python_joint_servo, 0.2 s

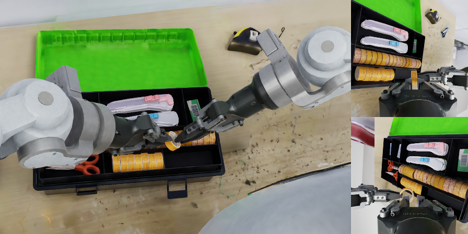R joints -2 34 -78 111 134 -26 13, 294 -18 168, -5 71 -71, 5 -70 -71, 17. L joints 13 -26 65 -118 -138 20 -19, 293 17 185, 5 -70 -71, 4 -71 70, 12. Camera 26 194 932, 37 -25 -90, -26 -95 16
right.servo_j([-0.028, 0.598, -1.354, 1.945, 2.335, -0.459, 0.227])
right.gripper.move(0.017)
left.servo_j([0.233, -0.447, 1.141, -2.056, -2.401, 0.350, -0.339])
left.gripper.move(0.012)

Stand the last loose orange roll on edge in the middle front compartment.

right.servo_j([-0.008, 0.562, -1.353, 1.961, 2.340, -0.486, 0.226])
right.gripper.move(0.022)
left.servo_j([0.234, -0.435, 1.146, -2.040, -2.381, 0.376, -0.323])
left.gripper.move(0.000)
